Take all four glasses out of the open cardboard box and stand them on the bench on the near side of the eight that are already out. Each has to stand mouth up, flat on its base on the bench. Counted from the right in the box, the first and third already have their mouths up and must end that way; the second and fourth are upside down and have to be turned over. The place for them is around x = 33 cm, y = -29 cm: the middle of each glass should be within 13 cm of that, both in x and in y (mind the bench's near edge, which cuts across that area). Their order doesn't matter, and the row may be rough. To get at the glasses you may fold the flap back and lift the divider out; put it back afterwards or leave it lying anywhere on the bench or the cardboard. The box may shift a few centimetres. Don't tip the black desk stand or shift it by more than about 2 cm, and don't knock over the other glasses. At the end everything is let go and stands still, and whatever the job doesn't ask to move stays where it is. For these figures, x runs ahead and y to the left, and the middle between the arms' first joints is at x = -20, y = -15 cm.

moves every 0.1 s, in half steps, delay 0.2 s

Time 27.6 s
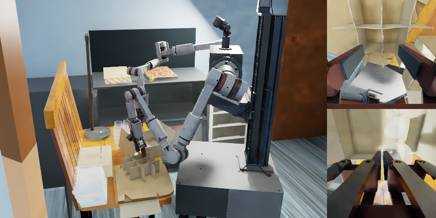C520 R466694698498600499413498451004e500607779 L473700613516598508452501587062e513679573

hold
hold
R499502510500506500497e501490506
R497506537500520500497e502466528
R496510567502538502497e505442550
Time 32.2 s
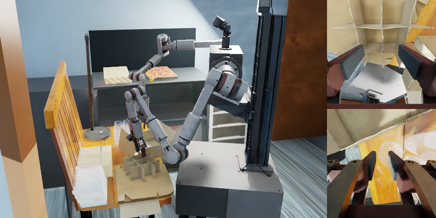C520 R467707717498600500401498488023e501596792 L473700613516598508452501587062e513679573

hold
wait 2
R500500474500492502500e495512482
R507502408500474502500e488540431
R523502339500456502500e488568376
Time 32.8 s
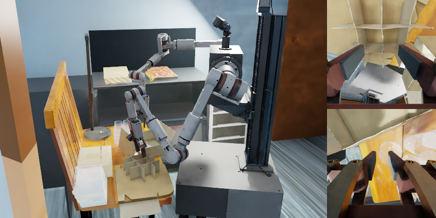C520 R466705716498600501401498488023e501597789 L473700613516598508452501587062e513679573

R545498308500452500500e498580349
R561494318497458496500e511570355
R553494375497472494500e514544403
R529496445498490498500e508518460
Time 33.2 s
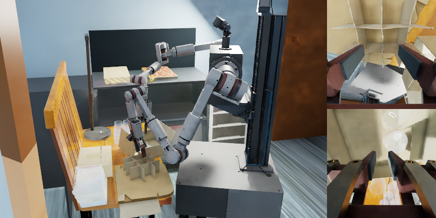C520 R474704679497600500411497455023e500608767 L473700613516598508452501587062e513679573

R506500489
hold
hold
hold
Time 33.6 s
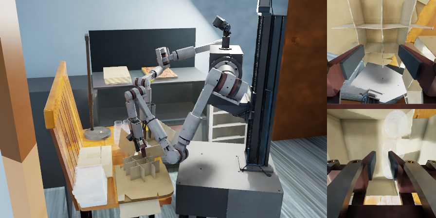C520 R477704673498600499413498451023e502613758 L473700613516598508452501587062e513679573

R500512498
R497524494
R499516496
R502514498
R500524498
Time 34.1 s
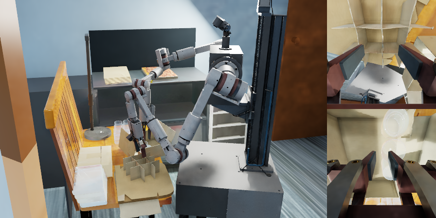C520 R477706673498600499413498452023e502614757 L473700613516598508452501587062e513679573

R500528500e506530497
R500528500e506532499
R502528498
R500528500
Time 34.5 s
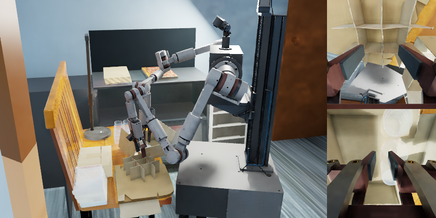C520 R476712673498600499413497451023e503618756 L473700613516598508452501587062e513679573

R500516500500500498476
R502504500500500498476
R500500500500500500488
hold
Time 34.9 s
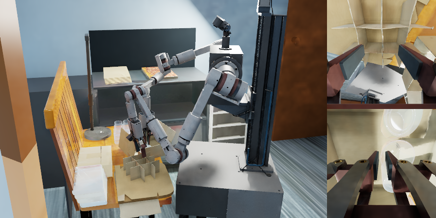C520 R476715673498600499413498451008e503621756 L473700613516598508452501587062e513679573

hold
hold
R504490501
R507478503
R507474503
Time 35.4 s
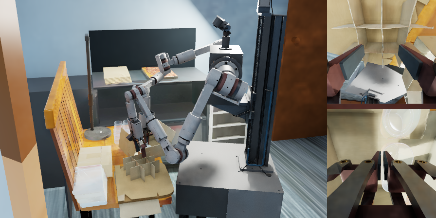C520 R476715673498600499413498451004e503621756 L473700613516598508452501587062e513679573

R505474505
R507474503e497500510
R507474503e499502508
R507474503
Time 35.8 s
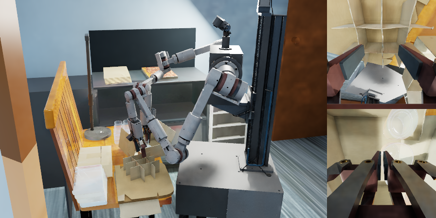C520 R478710673498600499413498451004e503619758 L473700613516598508452501587062e513679573

R505474503
R505472503
R507472503
R507474505
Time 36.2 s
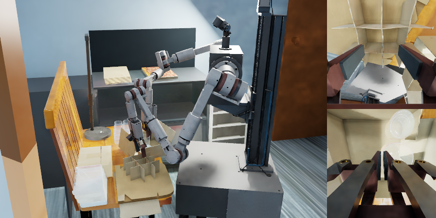C520 R480704674498600499413498451004e502617759 L473700613516598508452501587062e513679573

R505474505
R505474503
R507474503
R507474503
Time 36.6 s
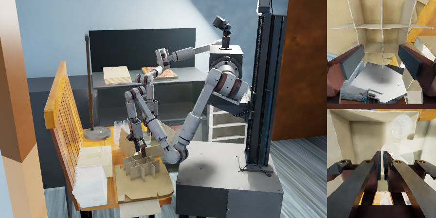C520 R481699675498600499413498451004e501615761 L473700613516598508452501587062e513679573

R505474503e499498506
R502484502e501504504
R502496498
hold
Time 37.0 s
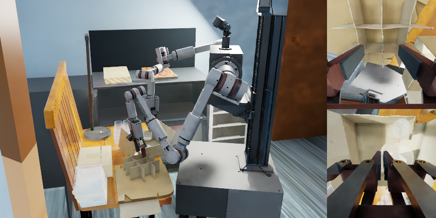C520 R482693676498600499413498451004e501613762 L473700613516598508452501587062e513679573

hold
R487504524500504500496e497494521
R456510587502516502496e492476574
R428514660502530502497e492454630
R420510705502540502497e506438667
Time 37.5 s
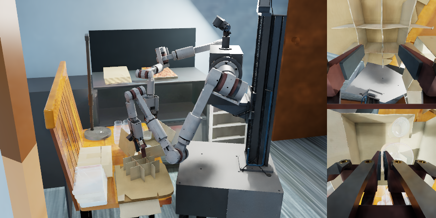C520 R480694682499600498411498455004e501610771 L473700613516598508452501587062e513679573

R429504720502544502496e523434673
R459498690500540500497e533442645
R478496628500528500497e528462595
R492496554500510500497e514484538
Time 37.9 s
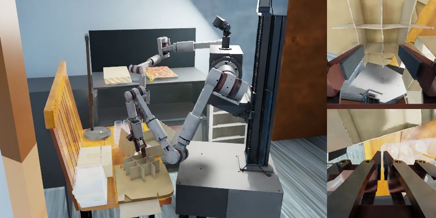C520 R467696721498600500402498481004e502601797 L473700613516598508452501587062e513679573

R499500508
hold
hold
hold
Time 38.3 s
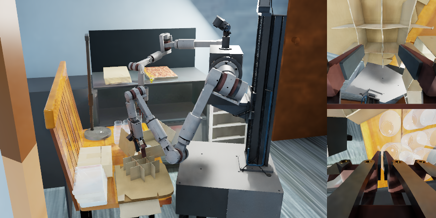C520 R465695732498600501401498489004e505597807 L473700613516598508452501587062e513679573

hold
R500512500
R500524500
R500526502
R500526502
R500526500
R502526500
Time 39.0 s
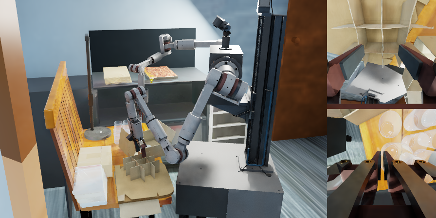C520 R465699731498600500401498489004e505599807 L473700613516598508452501587062e513679573

R502526500
R500526500
R502526500
R502526500
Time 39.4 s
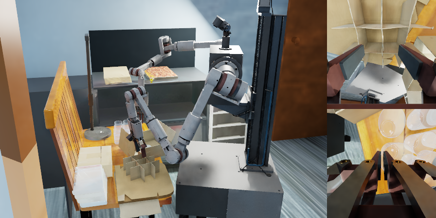C520 R465704731498600500401498489004e505602807 L473700613516598508452501587062e513679573

R500526500
R500526500
R502526500
R502524500
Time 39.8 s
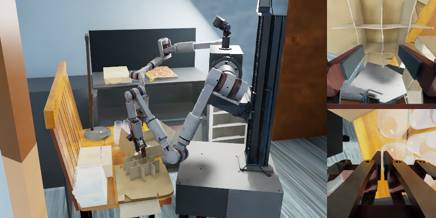C520 R465710731498600500401498489004e505605806 L473700613516598508452501587062e513679573

R500518500
R500514500
R500508500500500500521
R500502502500500500521
